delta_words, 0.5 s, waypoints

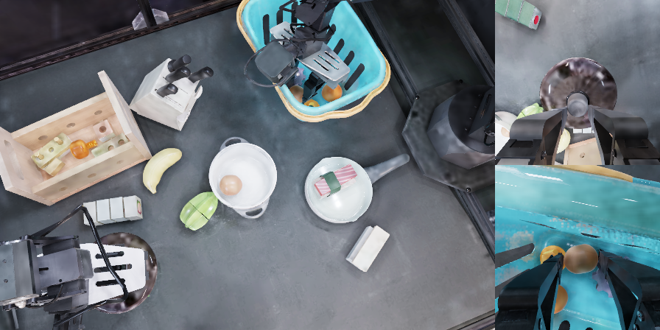R 101 677 338, -14 94 -30, -67 14 73, 35. L -185 564 13, 2 100 0, -99 2 -11, 26. Camera 704, 1 96 27, 100 -1 0

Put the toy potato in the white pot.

R right 6 up 20 away 5 tipnear 1 close 35 L left 1 down 2 tipaway 0 close 26
